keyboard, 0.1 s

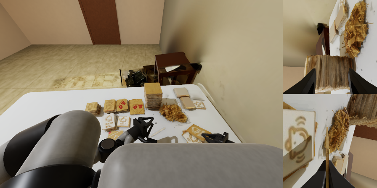R 327 527 203, -56 48 67, -31 -88 37, 3. L 51 466 249, 75 20 62, 0 95 -31, 39. Base. Camera 603, 0 72 69, 100 0 0

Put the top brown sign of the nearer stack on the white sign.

R> a2 f2 s2 x2
